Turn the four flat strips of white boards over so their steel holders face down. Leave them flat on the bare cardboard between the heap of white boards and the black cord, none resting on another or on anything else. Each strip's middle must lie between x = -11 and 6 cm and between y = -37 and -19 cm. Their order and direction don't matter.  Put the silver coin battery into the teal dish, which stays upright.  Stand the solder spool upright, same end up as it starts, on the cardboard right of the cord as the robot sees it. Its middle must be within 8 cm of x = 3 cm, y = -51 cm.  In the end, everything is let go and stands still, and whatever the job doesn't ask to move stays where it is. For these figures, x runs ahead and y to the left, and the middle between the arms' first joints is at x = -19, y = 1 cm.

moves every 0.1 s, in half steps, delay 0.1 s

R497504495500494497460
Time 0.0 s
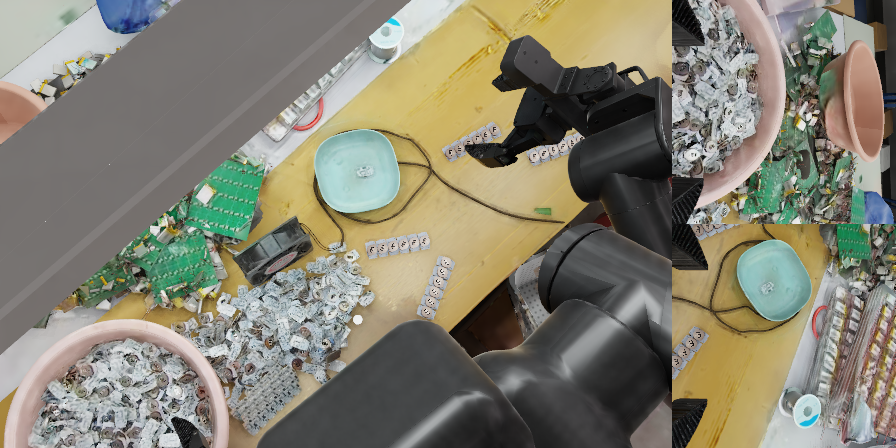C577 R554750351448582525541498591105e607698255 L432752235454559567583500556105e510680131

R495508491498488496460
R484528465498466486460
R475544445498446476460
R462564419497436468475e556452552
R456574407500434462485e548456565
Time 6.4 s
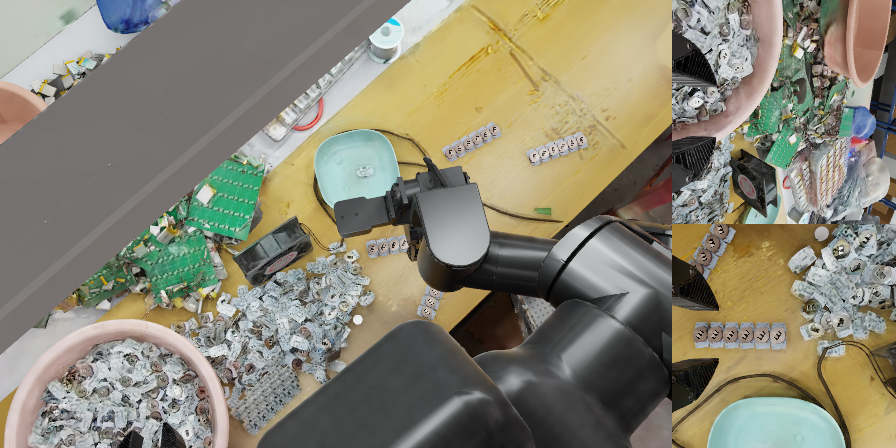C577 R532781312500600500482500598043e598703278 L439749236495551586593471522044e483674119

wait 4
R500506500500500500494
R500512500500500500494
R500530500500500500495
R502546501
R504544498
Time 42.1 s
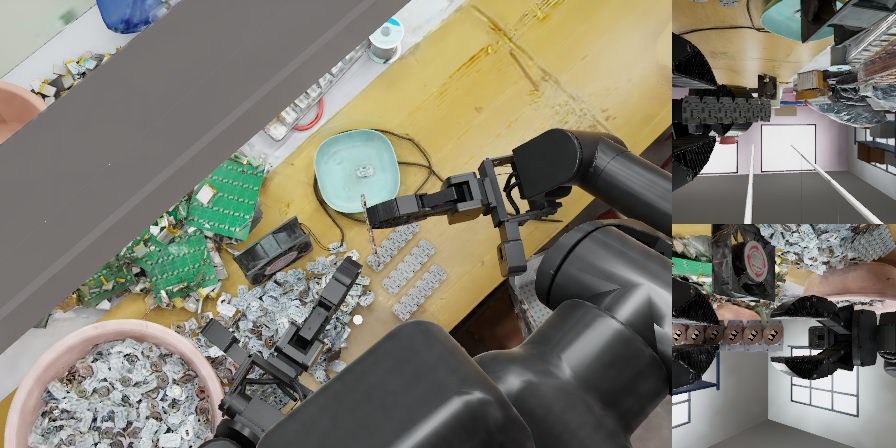C577 R512749311402500479500400500016e612690284 L508749295554501584501400500043e464710167

L529502535
L527502537500498500500
L519502525
L510500513
L502502504500500500480
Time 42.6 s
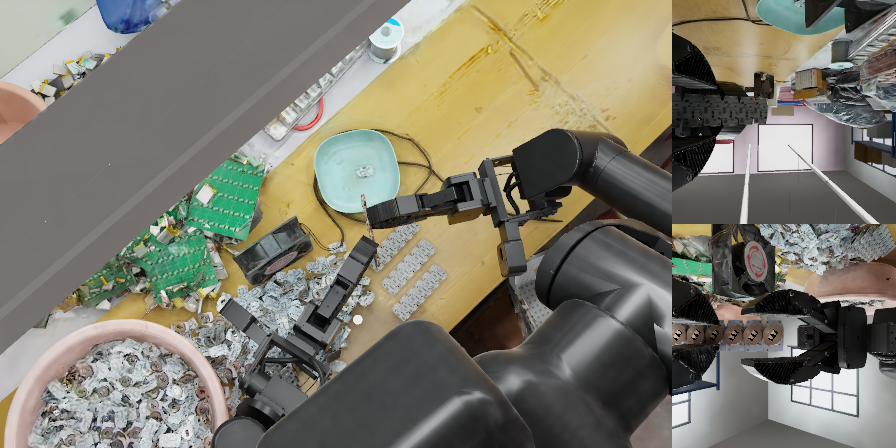C577 R512749311402500479500400500016e612690284 L513749302553500585500400501043e468712172

L503500502500500500480
L502500501500500500484
L502500501500500500494
L502500501500500500494
L502500501500500500494
R500500500500498500514 L502500501500500500504
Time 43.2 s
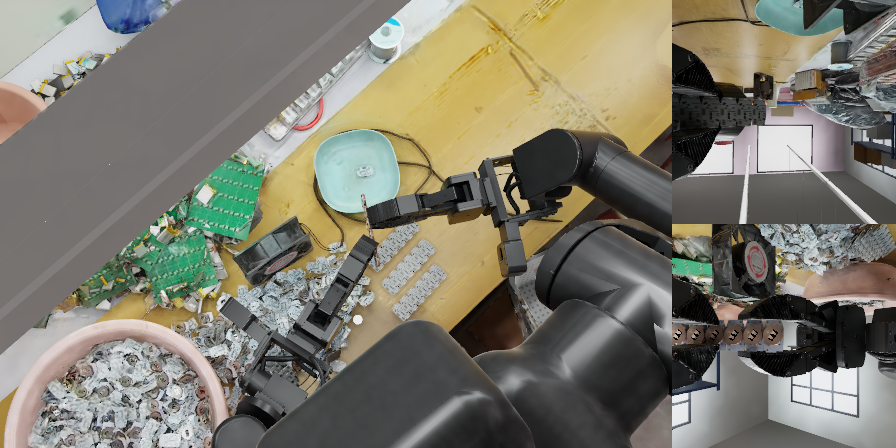C577 R512749311402500479500400500016e612690284 L513749302553501585500400501029e468712173

R500498500500498500513 L500498500
R510498503502500501510 L500498500
R519498508
R538504520495508496500 L501500498500500503500
R551506532491516495500 L502502497502502504500e486498499
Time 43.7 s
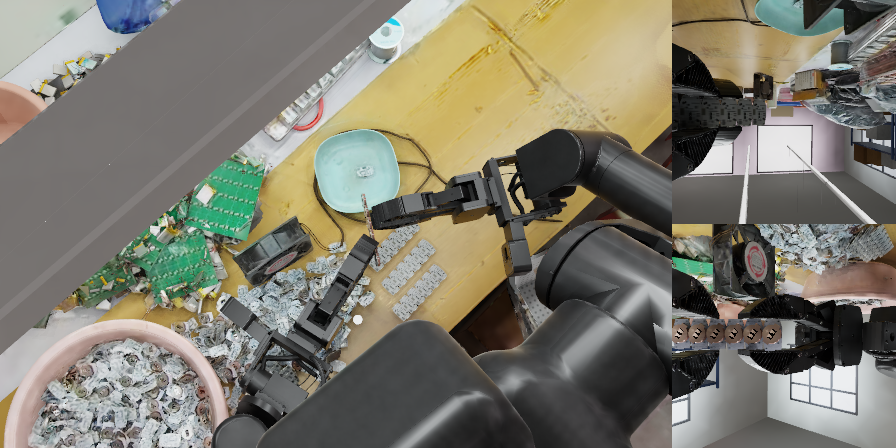C577 R516748313402500481500400501028e613690282 L514749302553501585500400501029e467712173

R541512555475536490500 L513512487506510518500e475496503
R522516576461554488500 L520526480508516532500
R514520592450566489500 L534538473513524551500
R514522602445572490500 L543546468518532565500
R514520602445568493540 L547552463520536569500
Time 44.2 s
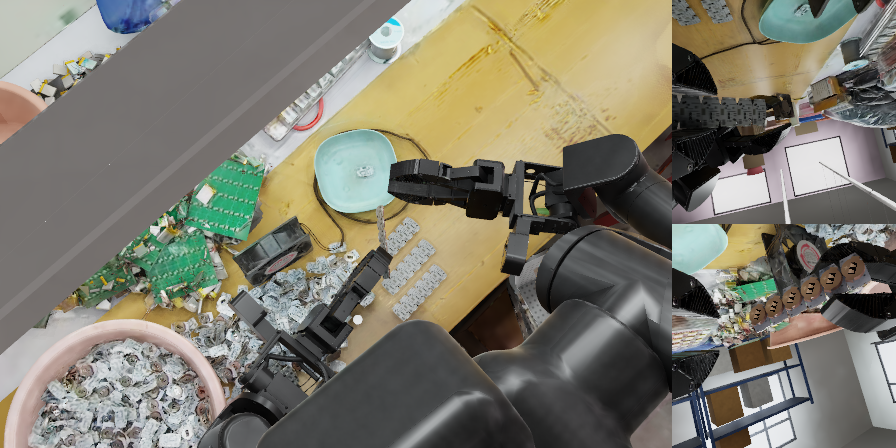C577 R522753333405512528500408539028e614692270 L520757297564515576535407489029e461711175

R511516600444562494540 L547552463520538572500
R507514602444556497540e479516443 L549552460520538572500
R504512602446554498533 L549550460522540573500
R502510601446548498522 L553554458520540572500
R497502604446544501512 L552552459520538572500e498502529
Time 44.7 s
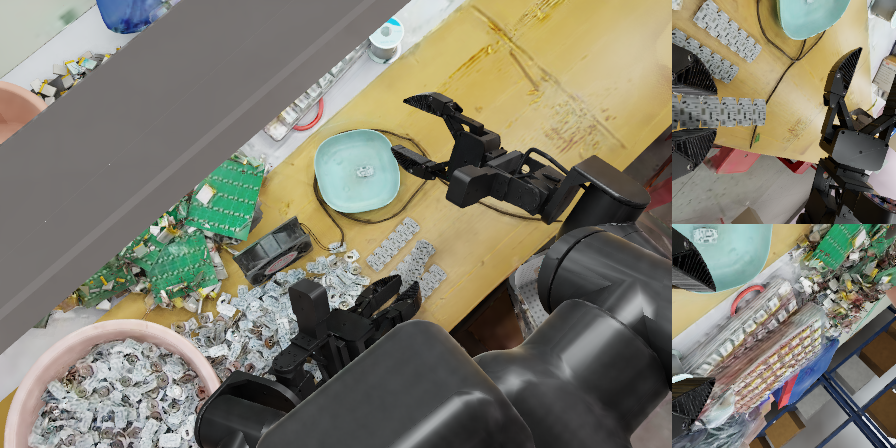C577 R526762359430543557525440576085e608697259 L531773288565548559575451456029e455710180

R497500612447538499500e460532565 L552548462518538568500e510506533
R494498612447534497500e456530602 L554542463518536562500
R494498612448526492500 L538532474514526547500
R490496614448522495500 L531522476510520533500
R495498613453518491500 L514512488504510518500
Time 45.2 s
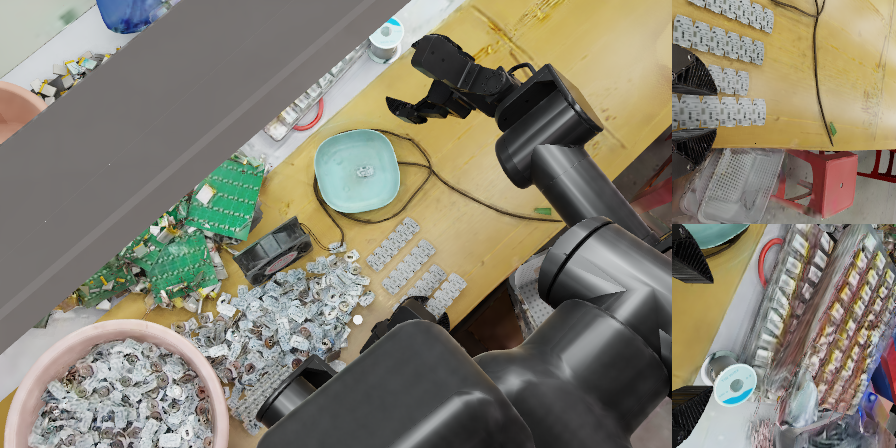C577 R527767383449574543547482586089e595702279 L541784280550570552574498433029e457711188

R499500606456514488500 L509502495501504506500
R495496578469508491500
R497492556482504494500
R499500524492502497500
R500498513
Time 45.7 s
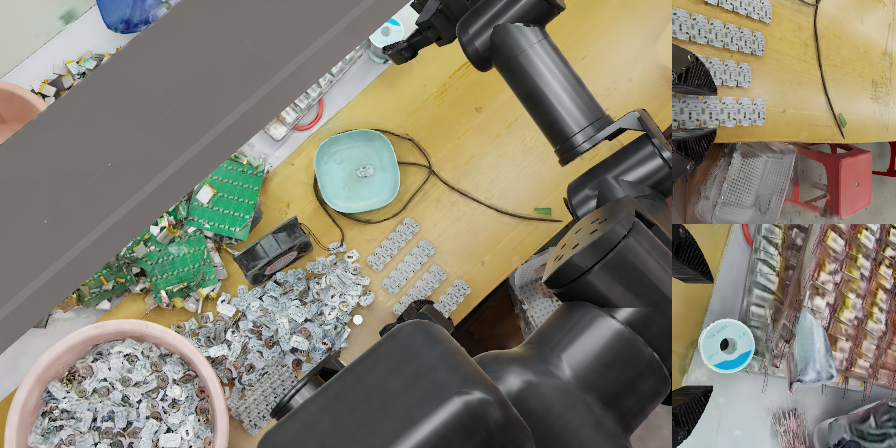C577 R527768399457586527552500585089e583696306 L542784280549571551573499431029e458711189

hold
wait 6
R499504502 L500502500
R498508503499502502500 L500506500
R487528510499506502500 L500518500
R480544520500510500500 L502528501
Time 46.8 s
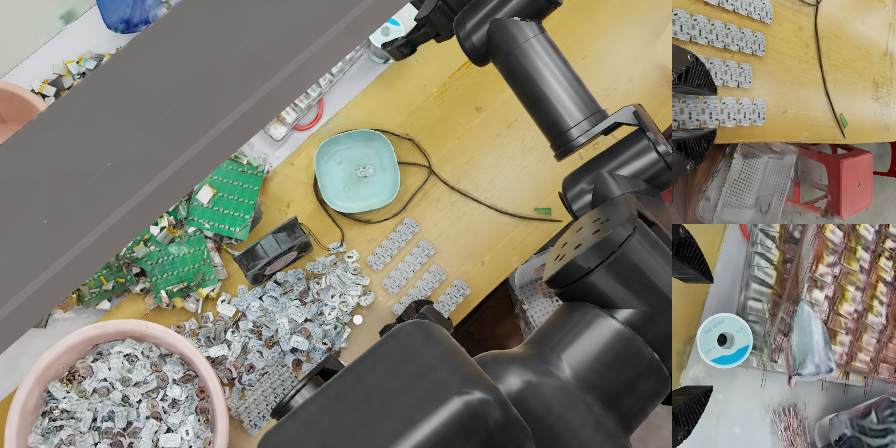C577 R527770401458586528555499584089e579696308 L542785280548571551573500431029e458711190

R471556521498512499500 L503530500
R472558523499514502500 L504528498
R475544519499510502500 L504516498
R484530510499508502500 L504508498
R491510508 L506502499501502498514
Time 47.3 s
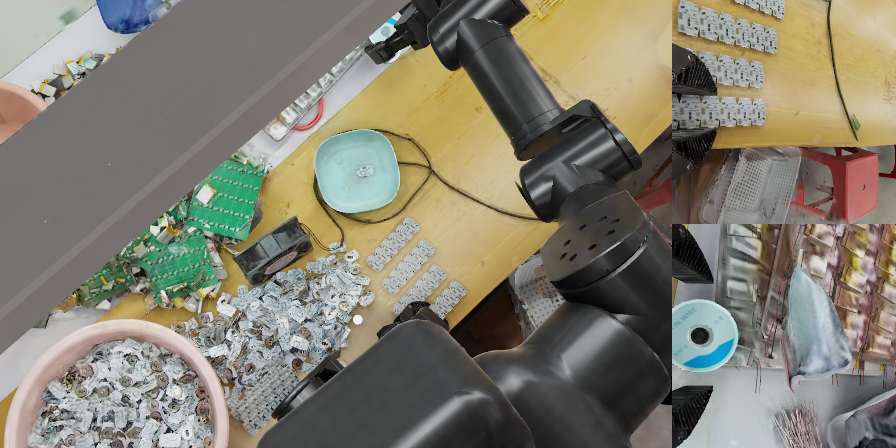C577 R521783406461587531562500578089e569696311 L542791280548571551573500431029e459711190

R496504502 L506500499501502498506
R500498503500500500462 L501492498
R500498503500500500462 L498486499
R499498502500500500469 L488462493500496500500
R500500500500500500487 L479442488
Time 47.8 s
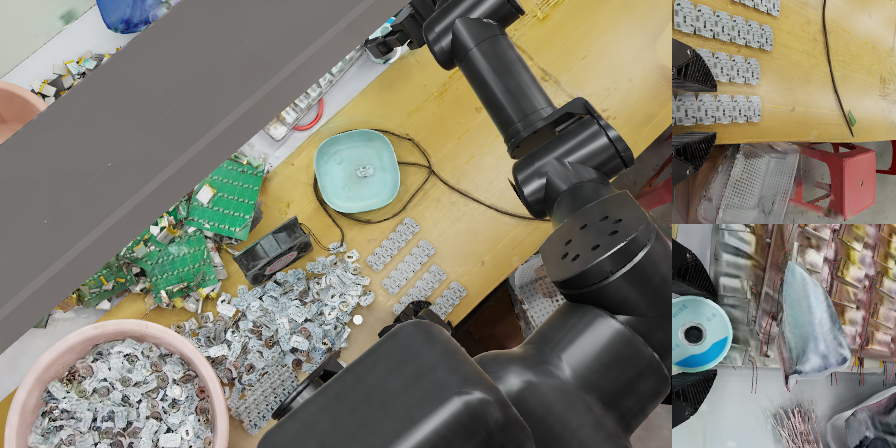C577 R521783406461587531563500578063e567696312 L541787279548571551573500431036e457710187

R500500500500500500489 L453434476501486498507
R500500500500500500489 L426438465501476498508
R500494500500500500489 L398446446498468499506
R500488500 L386444441498462499500
R505466497 L375444436500460500500e475448369
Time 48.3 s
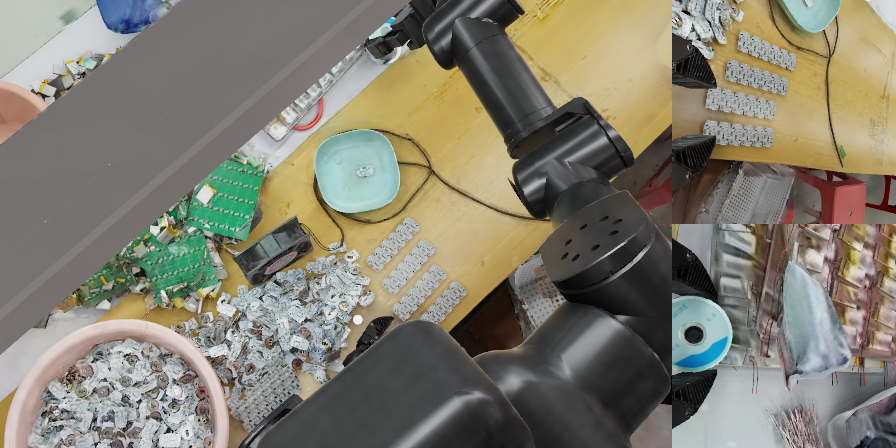C577 R521783406461587531563500578063e569696310 L520772269535571561586501449042e448703168

R512446491 L375442436501460498500e480436373
R537446473 L376444434500460497500
R555452452 L375444436498460499500
R590480421 L374444437500460500500
R605494404 L374444437500460500500
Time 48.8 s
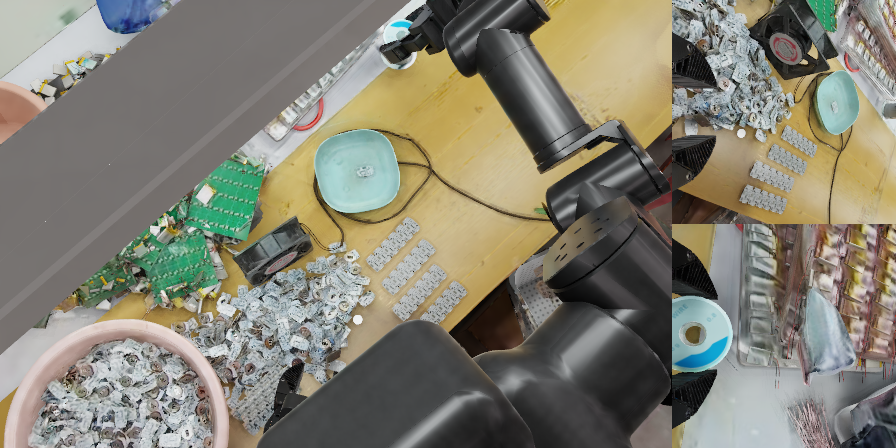C577 R531773395461587531563501578063e582700299 L488758253512570570599500483042e439684143

R615504395 L389452441500464500500
R614506393 L404458451500470500500e461398469
R614504393 L442476467500482500500e477434484
R615502395 L469488481499492502500
R609504400 L491496493
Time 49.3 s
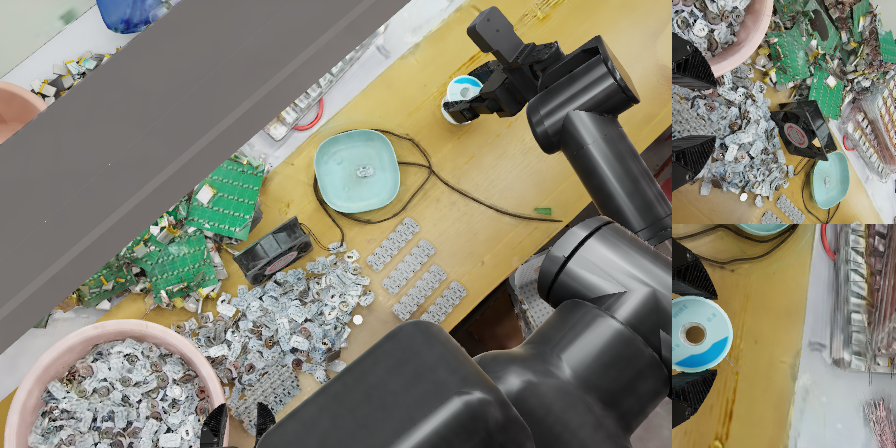C577 R559776368461587531563501578063e603700273 L468749242496571571600500505042e431664134

R603504408e543470389 L496498499
R573498433
R550496458
R521492486
R507492498
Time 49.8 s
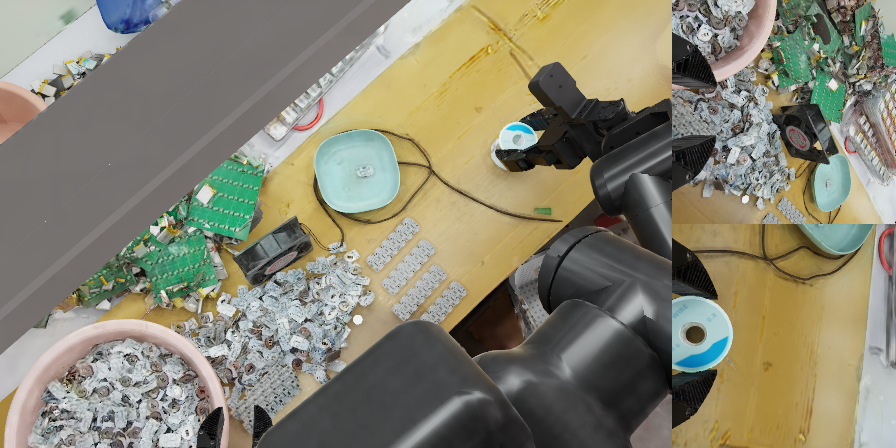C577 R576777352462587531563500577063e611695254 L468749242496571570600500505042e430663134

R496492505
R496492505e510492503
R496492505e510492503
R499492504
R496492505
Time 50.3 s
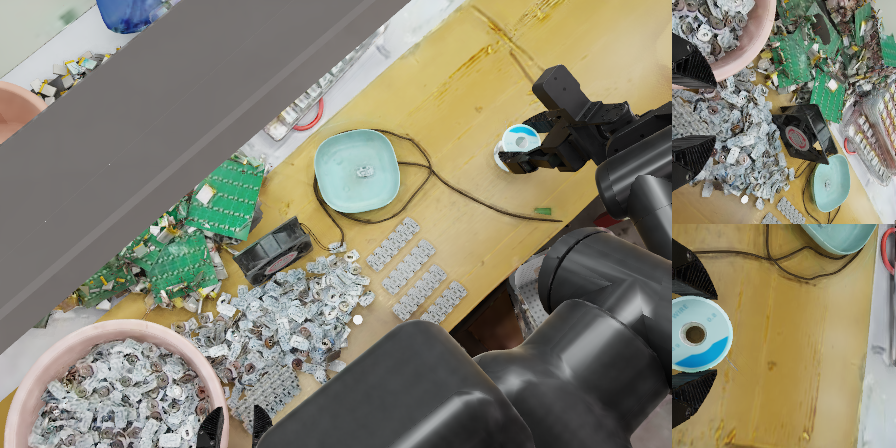C577 R576777352462587531563501577063e612694254 L468749242496571571600500505042e430663134

R495492506
R496494505
R498496503
R499496502
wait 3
R500504503
R499508502
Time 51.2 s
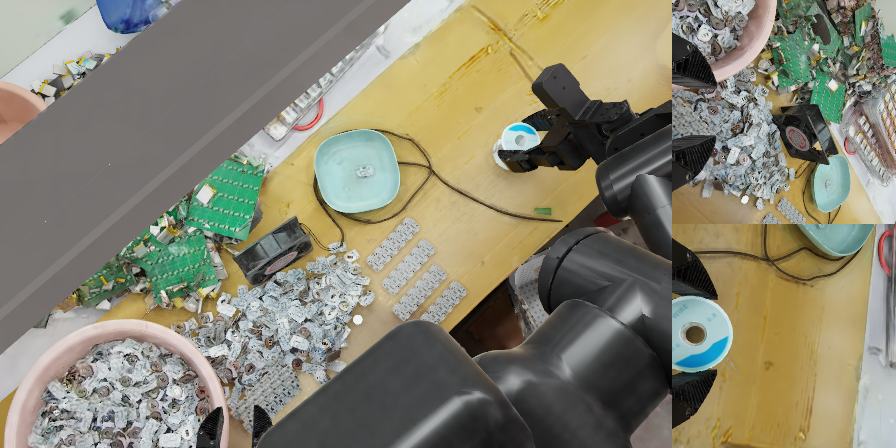C577 R575776352461587531563500578063e612694254 L468749242496571571600500505042e430663134

R500522500
R498534499
R500530497
R500520497e505496509
R500510500e508494509
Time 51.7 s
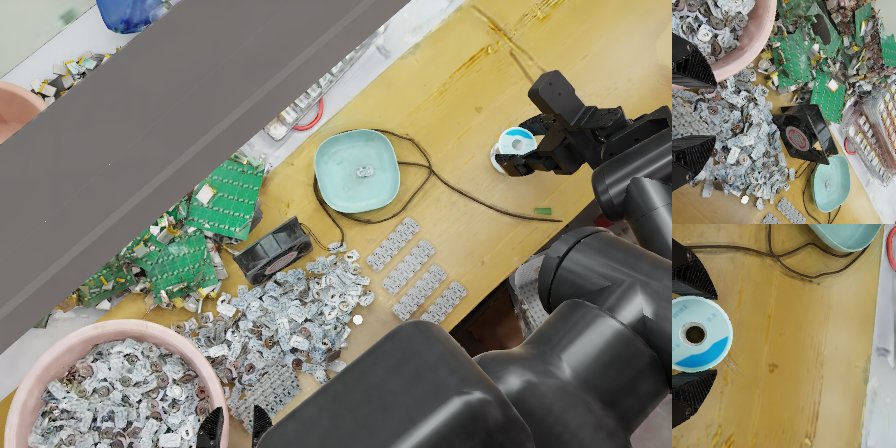C577 R575782353461586532563500578063e611695255 L468749242496571571600500505042e430663134

R504506498
R502504497498500499526
R501502498500500500526
R501502498500500500522
R502504497497500500509
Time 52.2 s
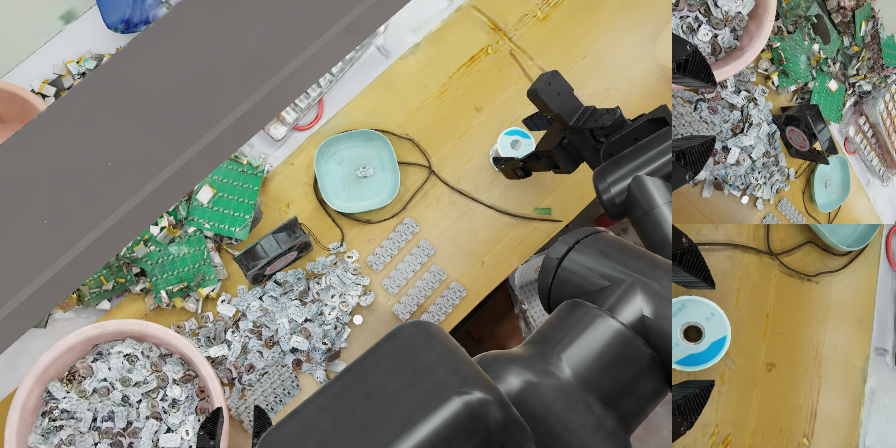C577 R575781353461586532562499578087e612694255 L468749242496571571600500505042e430663134

R505498494
R508488493
R511464489
R514444485
R491456470505484497500
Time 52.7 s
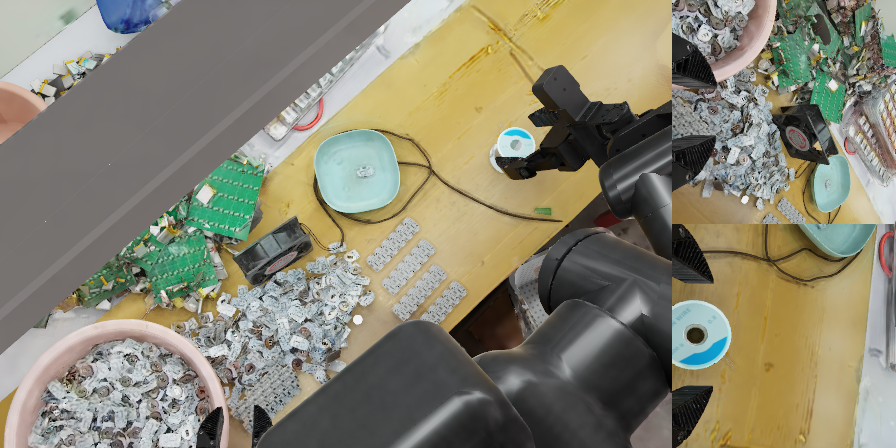C577 R576774352460586531562501578089e615691254 L468749242496571571600500505042e430663134

R464476455511470493500e532460475
R422504414515448487500e538450474
R391518389522428482500
R374528366517426478460
R375528364517430475460
